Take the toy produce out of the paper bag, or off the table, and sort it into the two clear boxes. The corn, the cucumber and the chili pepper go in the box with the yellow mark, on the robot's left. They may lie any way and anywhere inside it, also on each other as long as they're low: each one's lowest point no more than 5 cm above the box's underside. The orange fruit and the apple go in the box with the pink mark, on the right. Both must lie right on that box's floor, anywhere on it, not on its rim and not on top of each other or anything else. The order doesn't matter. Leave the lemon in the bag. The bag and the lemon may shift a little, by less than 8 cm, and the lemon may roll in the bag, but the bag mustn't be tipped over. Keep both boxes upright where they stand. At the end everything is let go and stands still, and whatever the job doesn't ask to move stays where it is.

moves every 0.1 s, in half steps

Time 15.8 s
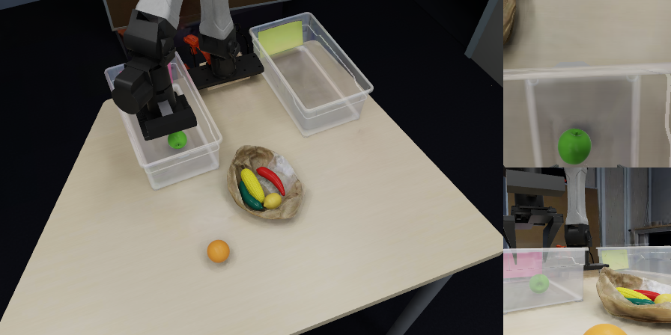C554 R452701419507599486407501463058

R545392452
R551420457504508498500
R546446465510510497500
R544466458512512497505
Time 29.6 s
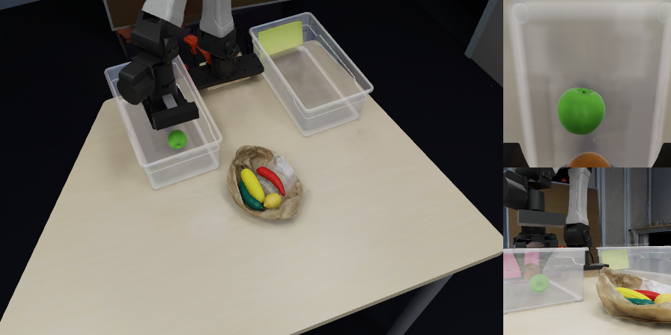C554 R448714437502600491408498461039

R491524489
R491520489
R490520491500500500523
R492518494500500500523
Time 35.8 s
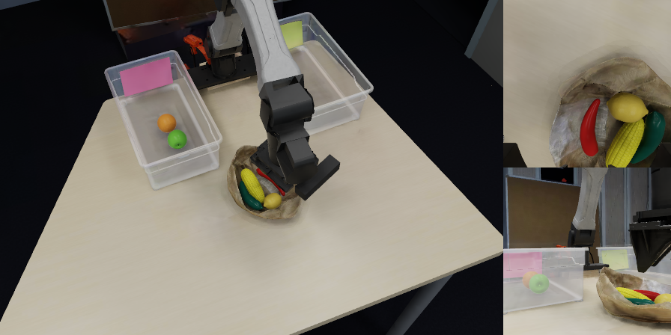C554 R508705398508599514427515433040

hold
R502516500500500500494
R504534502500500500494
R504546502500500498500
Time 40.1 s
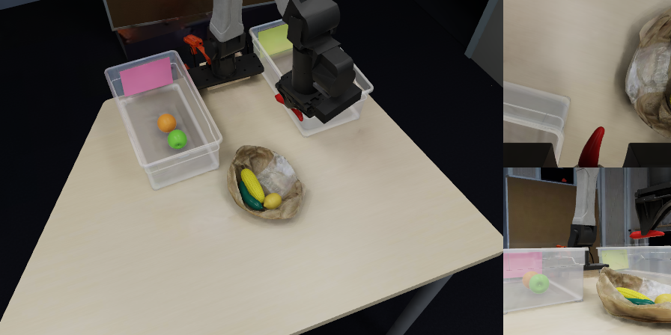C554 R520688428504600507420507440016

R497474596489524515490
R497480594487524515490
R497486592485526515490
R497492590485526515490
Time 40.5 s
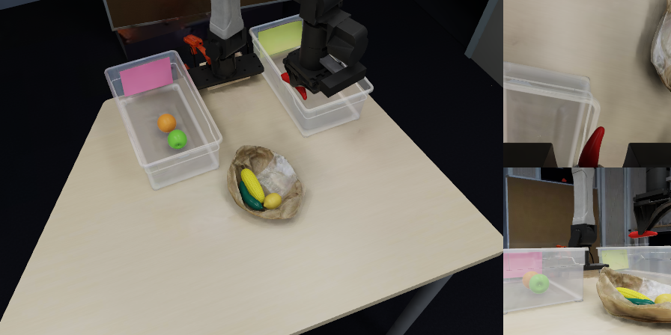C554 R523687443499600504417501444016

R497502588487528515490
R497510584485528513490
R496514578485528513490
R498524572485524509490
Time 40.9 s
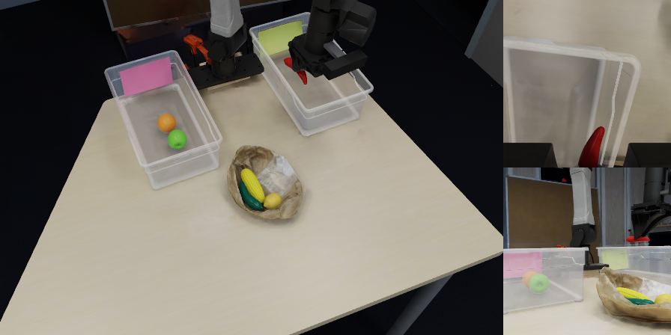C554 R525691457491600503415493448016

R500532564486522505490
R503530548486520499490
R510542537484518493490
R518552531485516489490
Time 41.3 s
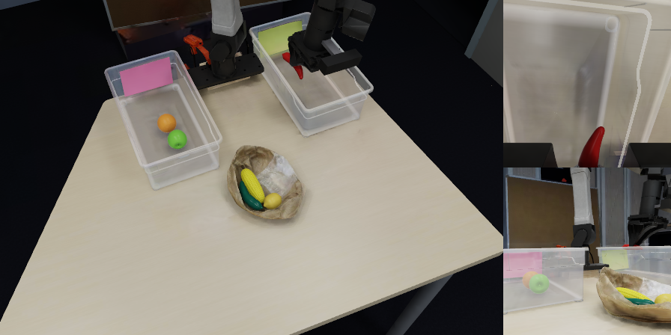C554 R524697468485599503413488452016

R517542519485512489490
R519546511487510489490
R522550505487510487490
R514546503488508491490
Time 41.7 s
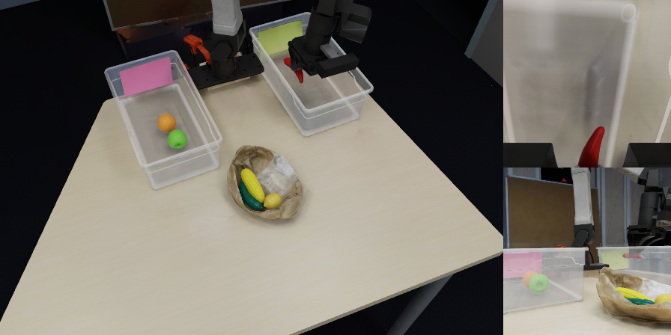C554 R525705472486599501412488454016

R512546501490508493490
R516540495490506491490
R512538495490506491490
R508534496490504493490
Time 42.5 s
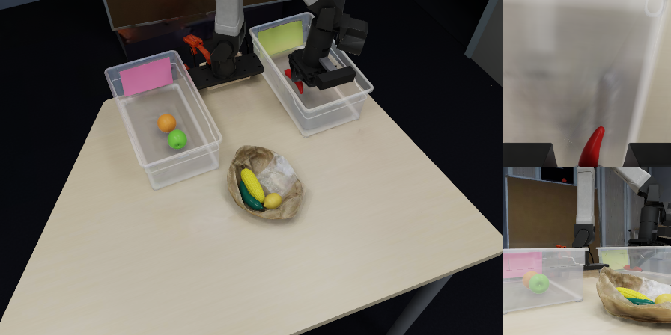C554 R526715473487599500411489455016

R504520494492504494490
R504516494492504496490
R504512494492504496490
R502508494492504496490
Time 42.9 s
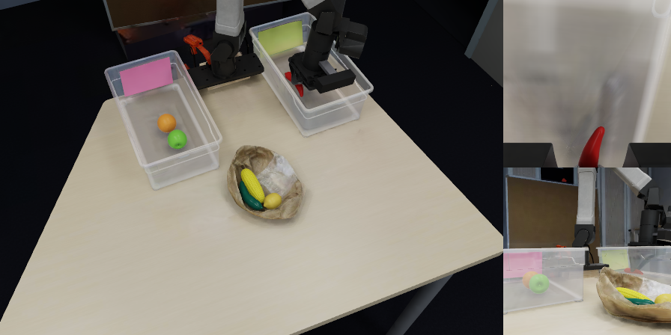C554 R527717473488599500411489455016

R500506494492504496523
R498504494492504498523
R498502494492504498522
R500502494492504498500
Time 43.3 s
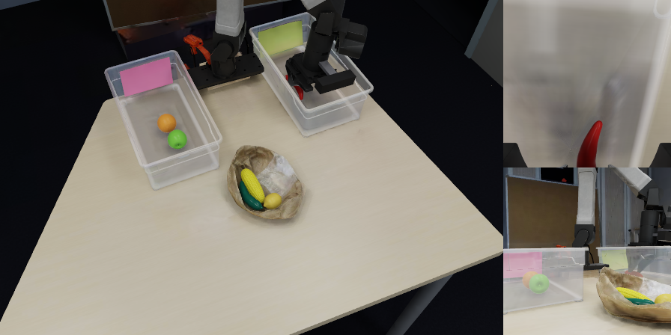C554 R527718473488599500411490455040

R500502494492504498500
R500500494494504498500
R500498494494502498500
R502496496
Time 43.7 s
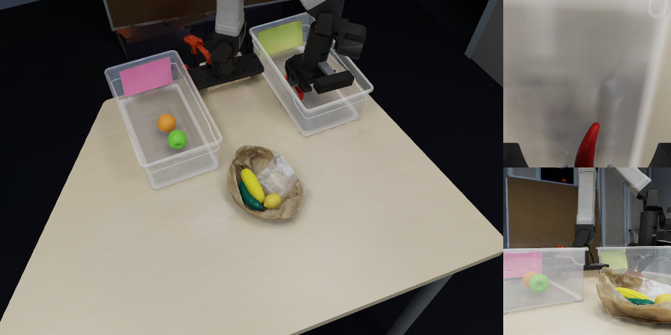C554 R527718472488599498411488457039

R502496498
R504496498
R504496498
R502498500
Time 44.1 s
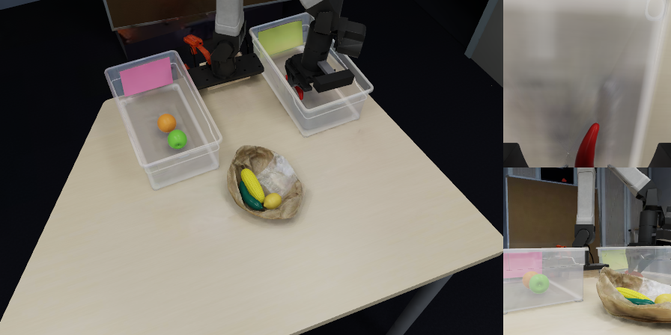C554 R527718472489599497410489457039

hold
hold
hold
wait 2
R500476500
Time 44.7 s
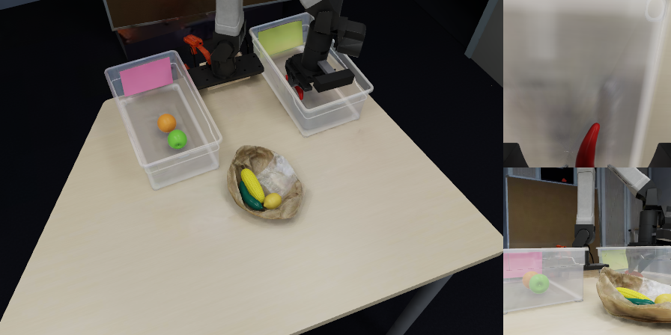C554 R527718472490599497410489457039

R502452500
R502414498
R502382498
R497364490500500504500
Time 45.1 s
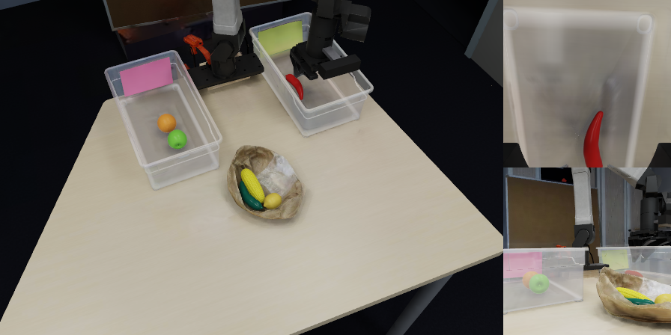C554 R531706471496600495410494457039

R483358485498502508500
R468370468493502514500
R457382449489502515500
R448420429487502517500
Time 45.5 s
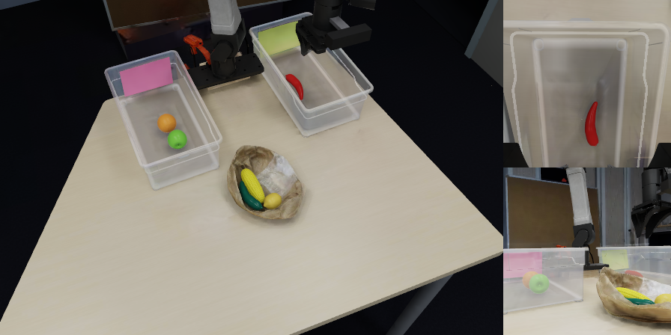C554 R532687466499600490408495460039

R445450417487500515500
R446472423491498516500
R450486421491496512500
R459494418490494505500
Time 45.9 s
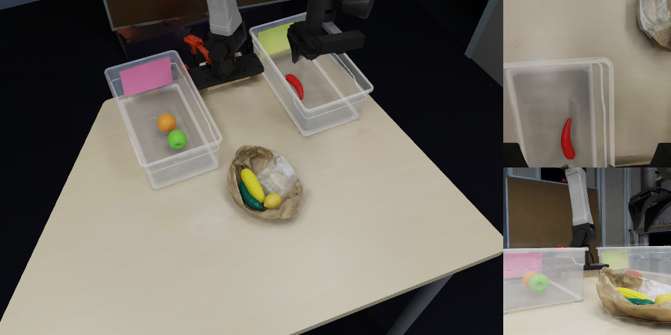C554 R526683454493599485407489465039

R463500414488492503500
R465510412486492501500
R467520412484492499500
R465526414486492499500
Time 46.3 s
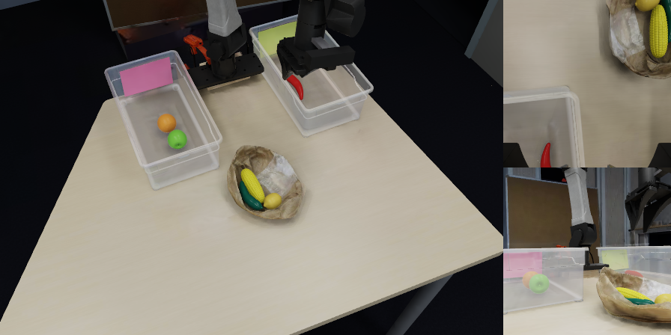C554 R520685441493598480406487467039

R465528412484492499500
R467528410484492499500
R467528412484492499500
R465528412484492499500
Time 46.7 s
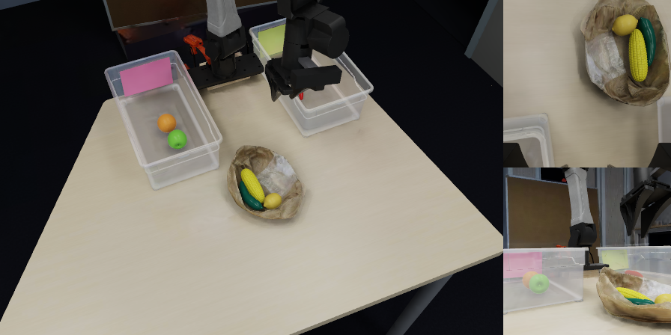C554 R514689429494596473406486469039

R463532412486492499500
R468530426488492501500
R468534426494492502500
R466540424498492504500
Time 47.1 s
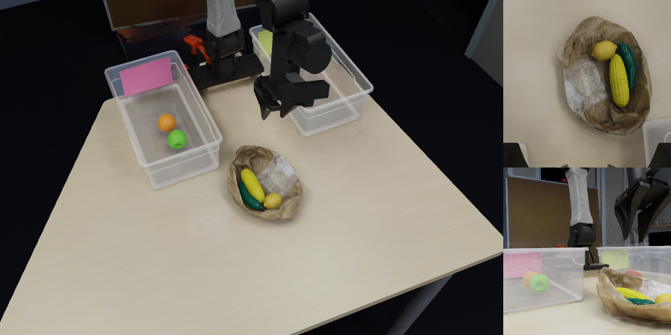C554 R509692418495594466406485471039

R471536442502492504500
R473536446502490502500
R477534451502490500500
R480532459504492498500
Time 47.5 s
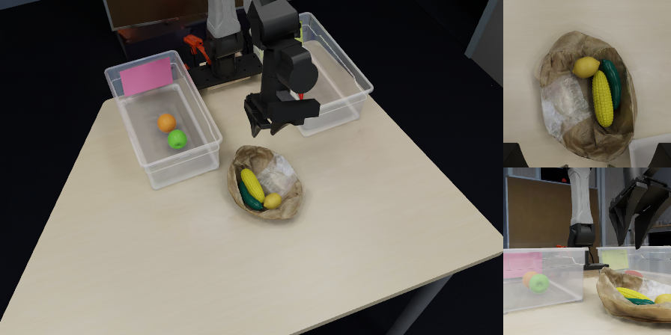C554 R503696409493593464406482471039

R480536463506492498500
R486532467506490498500
R488532467506492498500
R488530471506492498500
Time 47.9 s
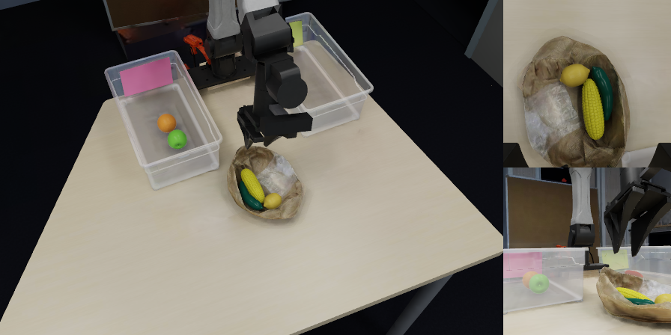C554 R500699405493593465406482470039

R491526473506494498500
R493522476504494498500
R495520478504494498500
R495520478504494496500
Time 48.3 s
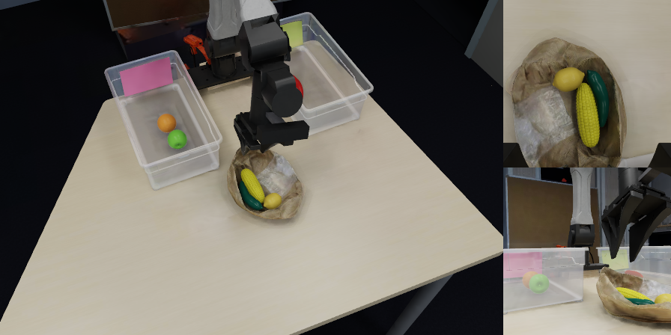C554 R499702403493593465406482470039

R495522478504494496500
R497522480504496496500
R501518484504496498500
R503514488504496498500
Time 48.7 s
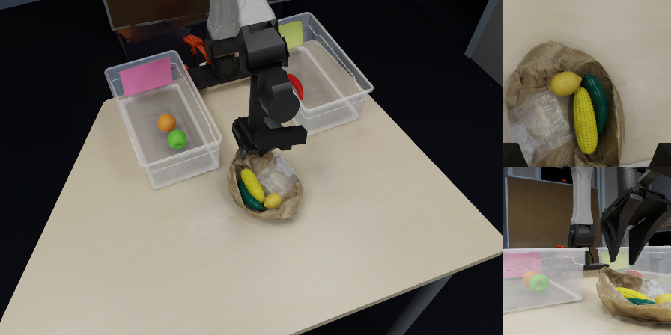C554 R498703401493593465406482470039

R501512490504496498500
R503512490504496496500
R502512492506496496500
R500510492504496498500
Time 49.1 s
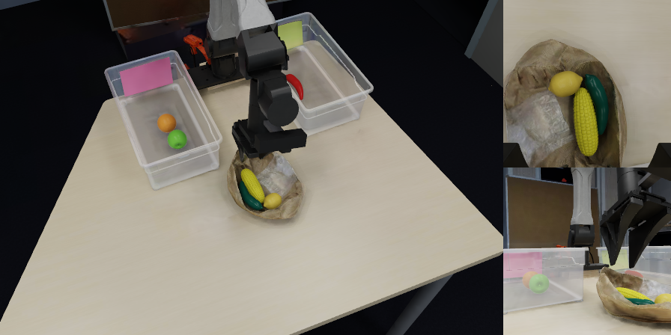C554 R498705401494594467407483469039

R502502492
R502494492
R502494492
R500496496
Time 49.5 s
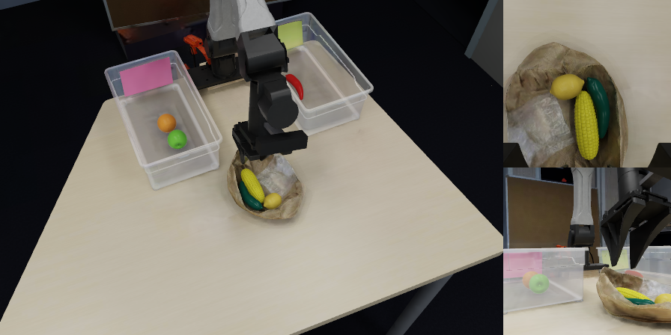C554 R498704400495594467407483467039

hold
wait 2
R500516498506504508500
R500532496511506517500
R500544496520508527500
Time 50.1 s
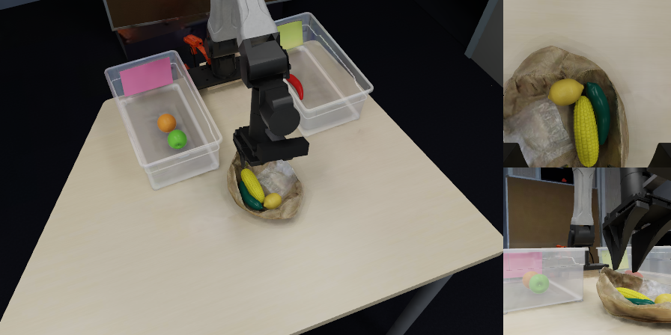C554 R499707398493595469407482467039

R494546502524510535500
R495530512520510533500
R489520519518510533500
R481514523516510531500
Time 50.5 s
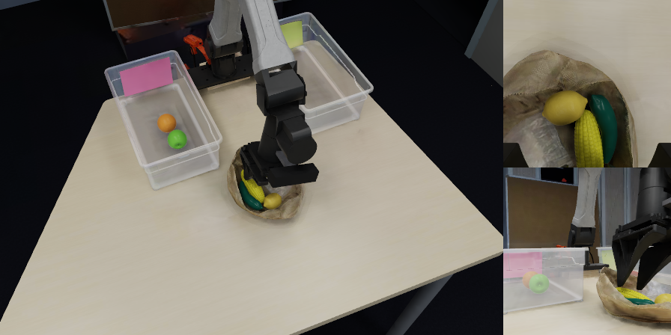C554 R500713395480595478409474467039

R481514521516510529500
R481516523516508529500
R485508525513506523500
R487506523509504519500
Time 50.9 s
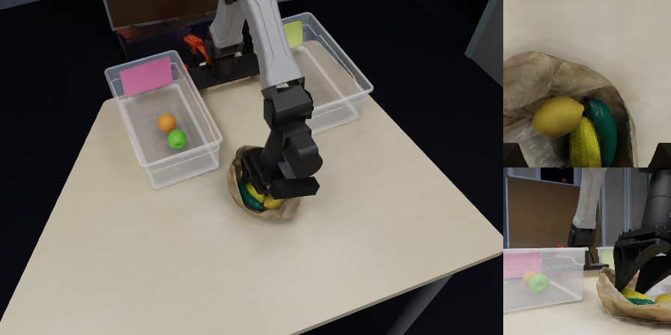C554 R498716395472594483411468468039

R487506521507504514500
R487510517507504512500
R489510517505504512500
R491504516505504510500
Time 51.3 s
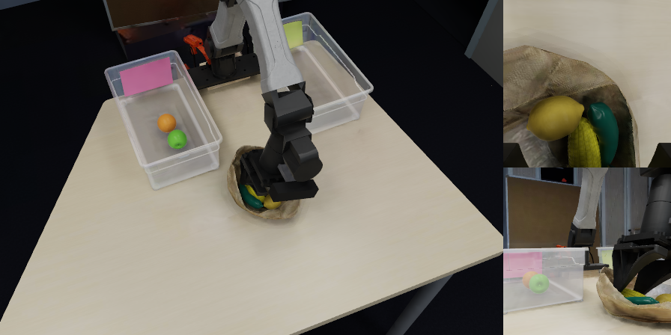C554 R497718396470594485412466468039

R493498516503504510500
R493498514504504508500
R493498516504504508500
R493500516504502508500
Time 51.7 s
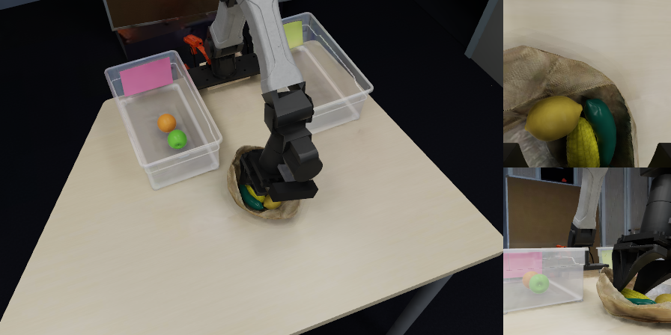C554 R497717396469594485412465468039

R495500516504502508500
R497500514504500506500
R497502510
R498502506
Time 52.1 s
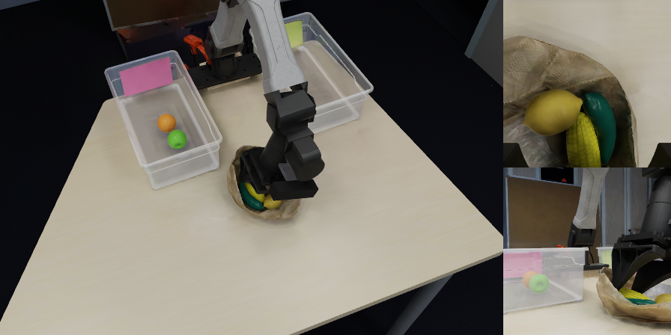C554 R497717397466593486413463468039

R498502504
hold
R500502502500500500461
R500502502500500500461
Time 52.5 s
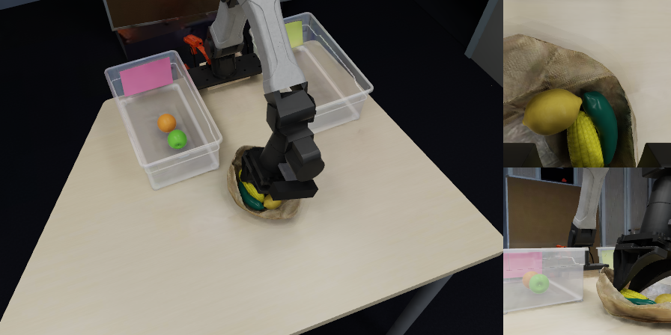C554 R496717397466593486413463468026

R500502502500500500473
R500502502500500500475
R500502502500500500476
R500502502500500500476
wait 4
R504478504
R508458508
R517420521
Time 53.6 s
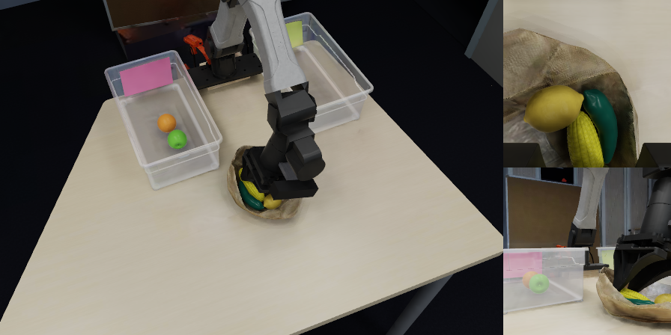C554 R497717399465593488413462468025

R522382527
R536352536495500490490
R544342543491500481490
R550362569495500474490
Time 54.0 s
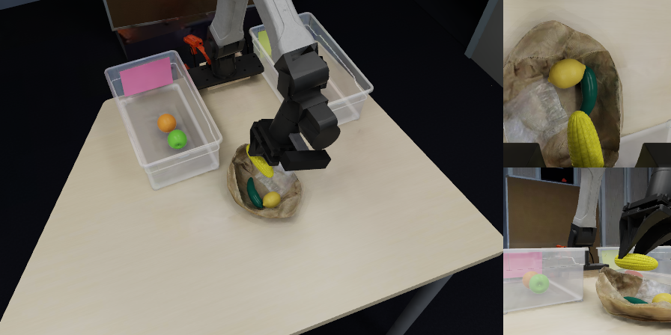C554 R502700404467593485413464467025

R559386591504498466490
R560418600508498464490
R559440597510498465490
R555458593508500466490
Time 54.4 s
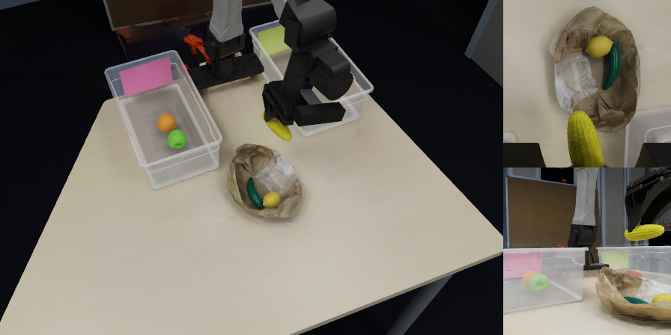C554 R510688417481597485410477464025

R553472593510500469490
R555478593508498468490
R555480587508498466490
R557486585506500466490
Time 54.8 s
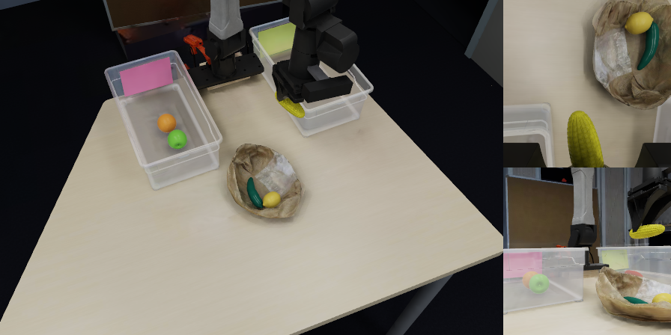C554 R517687430492599488409488460025

R561492582504500464490
R564498578504500464490
R570504570502500462490
R577510562500500460490
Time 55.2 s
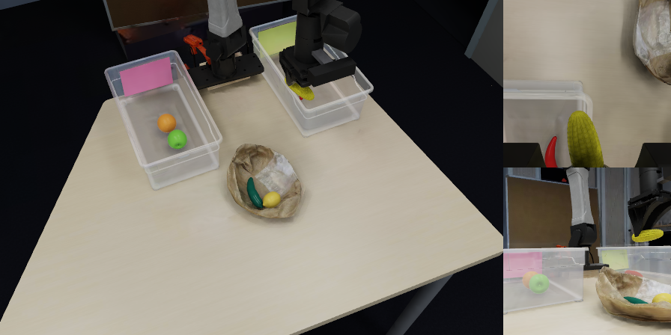C554 R523689444502600492410498457025

R577512558500500460490
R577516554500502464490
R577520552498504468490
R570518540498504472490
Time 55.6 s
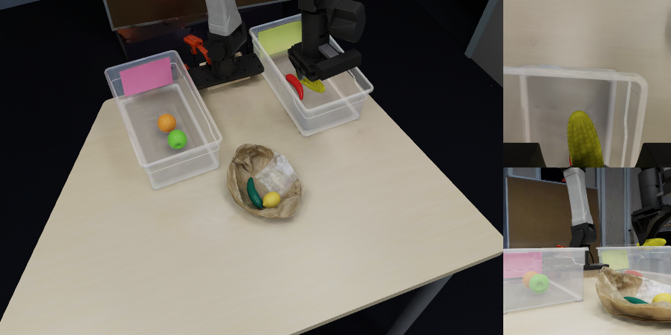C554 R530695455510599494411506455025

R568526538497506476490
R566534532497506478490
R557526521497506480490
R549536515499506484490
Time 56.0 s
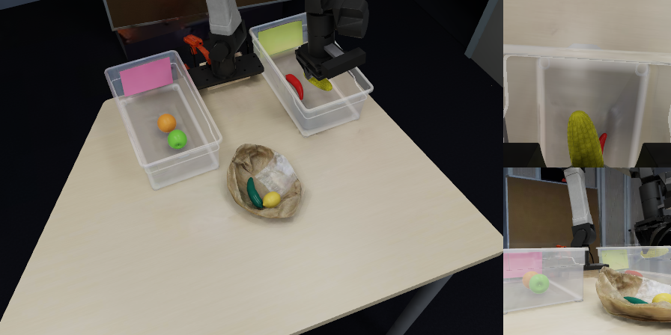C554 R535701461514599494411510455025

R546542509499506484490
R540534508499504486490
R536534504499502488490
R538526498497502486490
